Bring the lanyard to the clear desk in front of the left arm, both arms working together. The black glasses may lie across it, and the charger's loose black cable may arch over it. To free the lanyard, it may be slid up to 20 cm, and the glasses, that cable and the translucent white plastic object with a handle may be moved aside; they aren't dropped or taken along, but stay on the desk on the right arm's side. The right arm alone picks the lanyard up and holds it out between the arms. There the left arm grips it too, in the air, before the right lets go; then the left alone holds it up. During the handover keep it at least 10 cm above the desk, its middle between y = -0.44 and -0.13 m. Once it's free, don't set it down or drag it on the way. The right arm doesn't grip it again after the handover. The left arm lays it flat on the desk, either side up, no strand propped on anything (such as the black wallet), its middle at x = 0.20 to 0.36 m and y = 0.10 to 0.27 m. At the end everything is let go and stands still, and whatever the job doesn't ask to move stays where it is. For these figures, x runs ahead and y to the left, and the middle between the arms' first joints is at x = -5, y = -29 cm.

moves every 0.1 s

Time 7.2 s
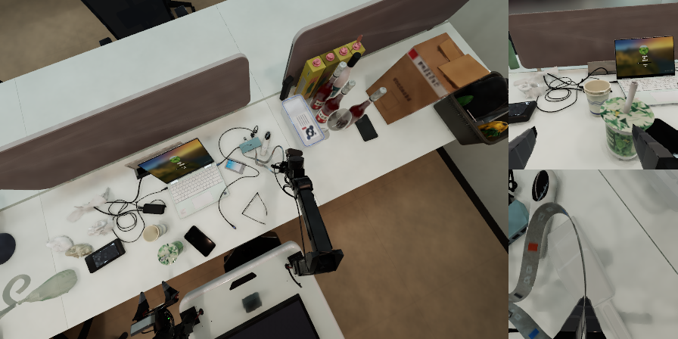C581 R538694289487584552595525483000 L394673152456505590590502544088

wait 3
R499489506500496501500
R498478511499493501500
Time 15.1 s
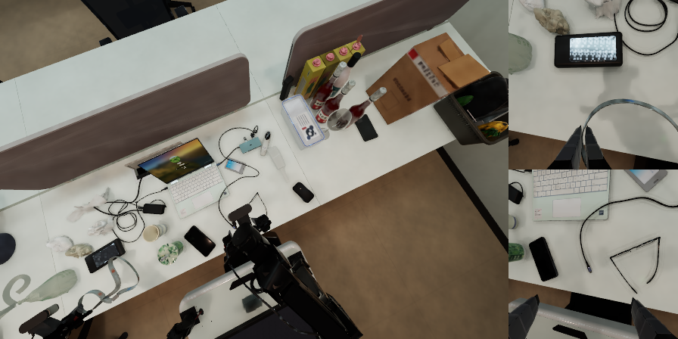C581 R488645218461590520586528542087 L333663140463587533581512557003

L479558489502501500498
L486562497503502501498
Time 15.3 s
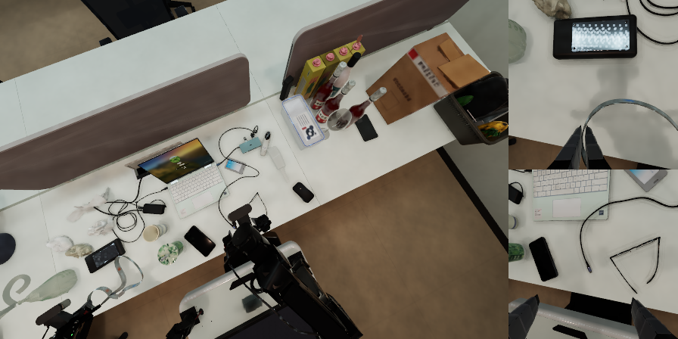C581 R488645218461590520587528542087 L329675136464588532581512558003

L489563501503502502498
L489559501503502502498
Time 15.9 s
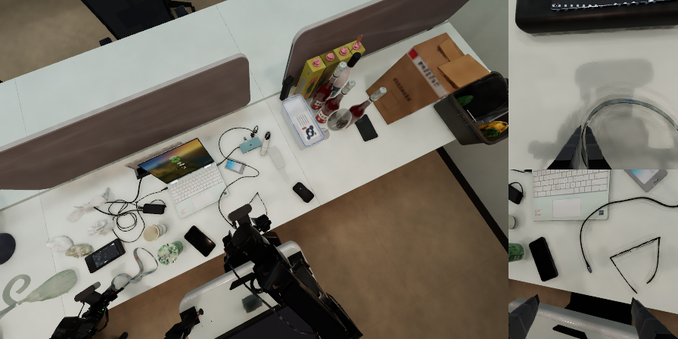C581 R488645218461590520587528542087 L325706134463587533581512558003

L500515504
L502508504
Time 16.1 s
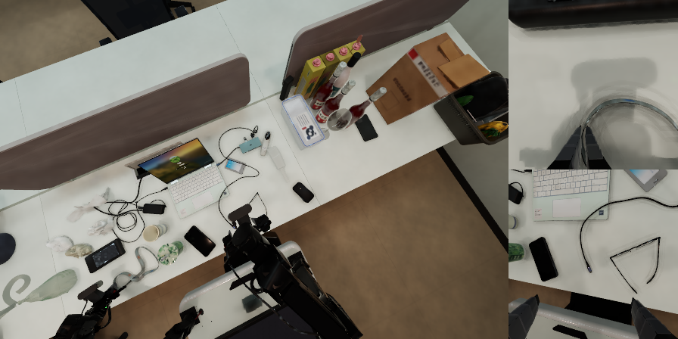C581 R488645218461590520587528542087 L325709134463587533581512558003

L502502504
L502500504
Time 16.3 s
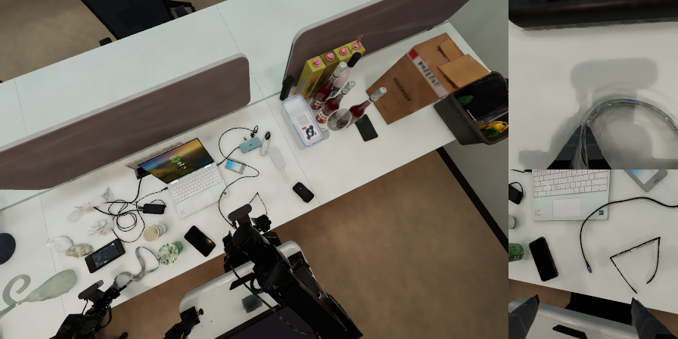C581 R488645218461590520587528542087 L324710134463587533581513558003

L502500503
L503500503
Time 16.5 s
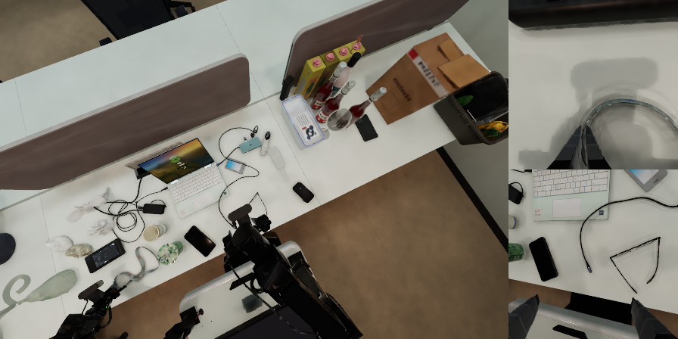C581 R488645218461590520587528542087 L324710134463587533581513558003

L503501503
L502501502
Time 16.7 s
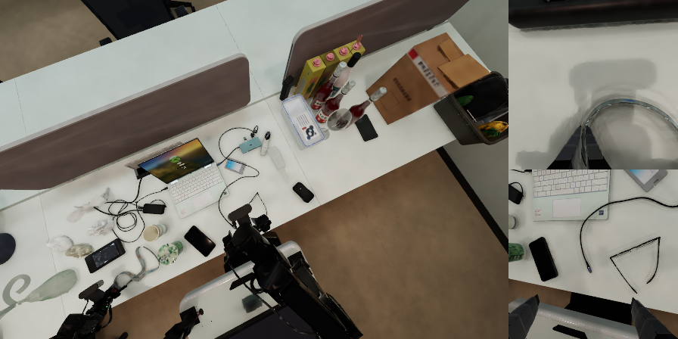C581 R488645218461590520587528542087 L325710135463587534581512557003

hold
hold
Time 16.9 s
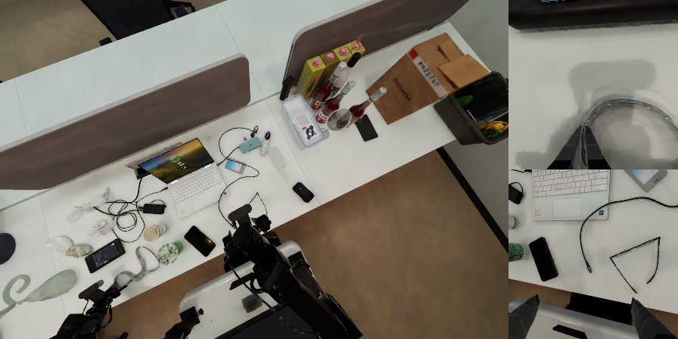C581 R488645218461590520587528542087 L325710135464586535581511557003

hold
hold
L500502500
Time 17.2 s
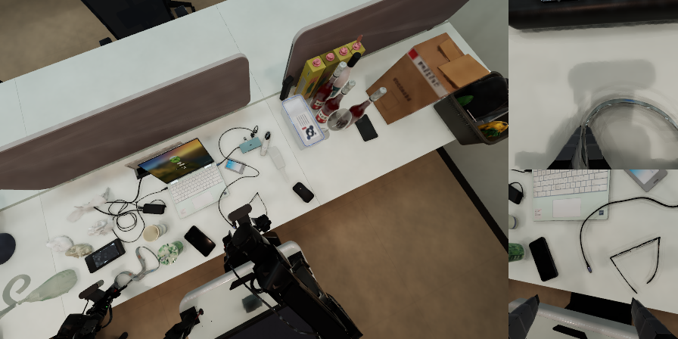C581 R488645218461590520587528542087 L325710135464586535581511557003

L500503500
L500503500500501500524
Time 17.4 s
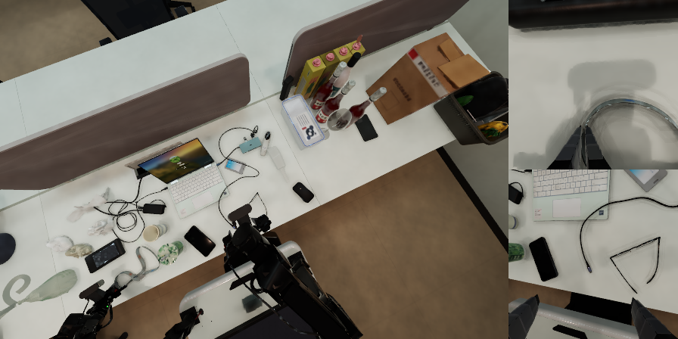C581 R488645218461590520587528542087 L325710135464586535581511557007

L500502500500501500524
L505492496499500500516
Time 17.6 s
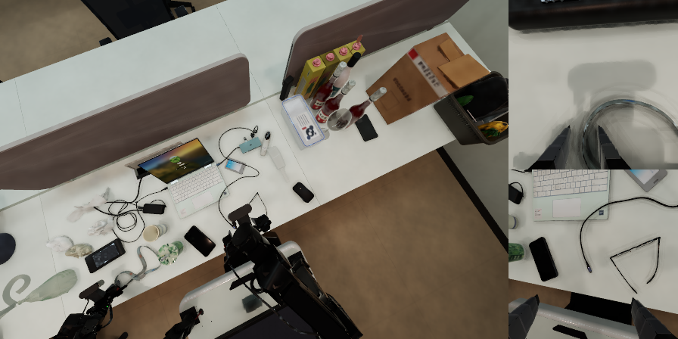C581 R488645218461590520587528542087 L325710135464586536582511557025

L509483492
L512468488499500500540
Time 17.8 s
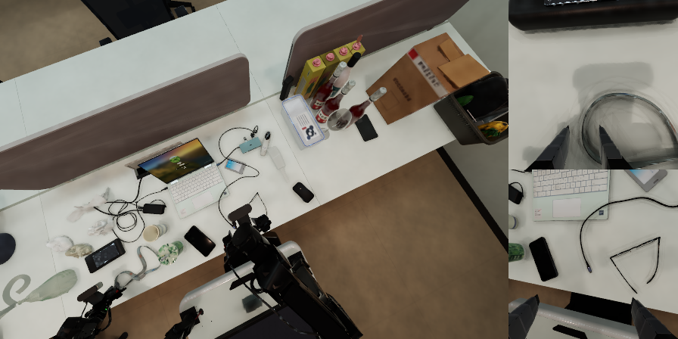C581 R488645218461590520587528542087 L327706134463586535581512557034

L514459486499500499540
L512464490500500499540
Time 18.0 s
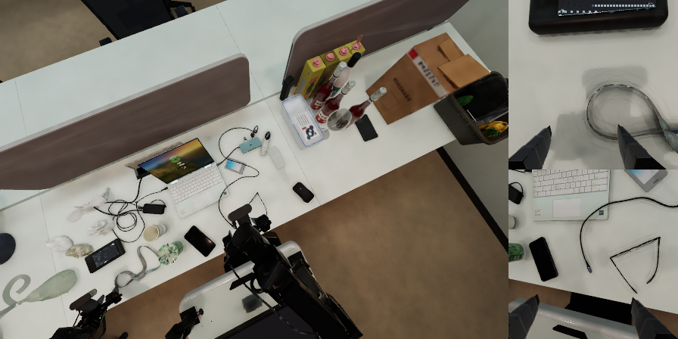C581 R488645218461590520587528542087 L328698131463586535581512557067

L510473493500500499528
L507488496499500498515
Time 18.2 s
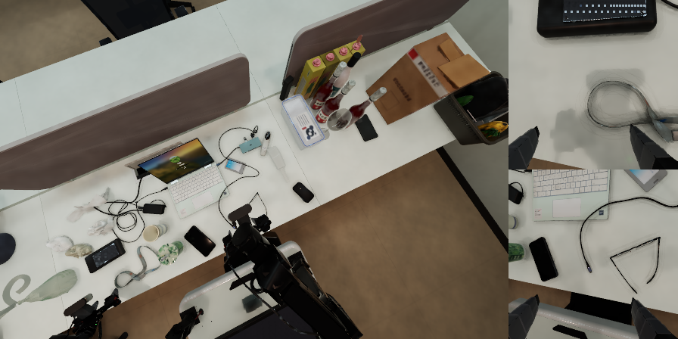C581 R488645218461590520587528542087 L330694130463586535581511557085

L503494499
L501498500
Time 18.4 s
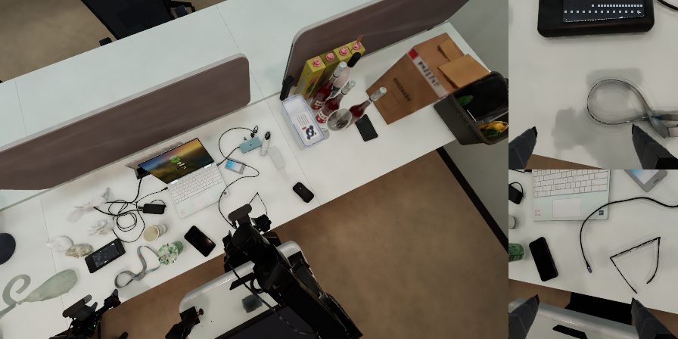C581 R488645218461590520587528542087 L330693130464586535581511557087

hold
hold
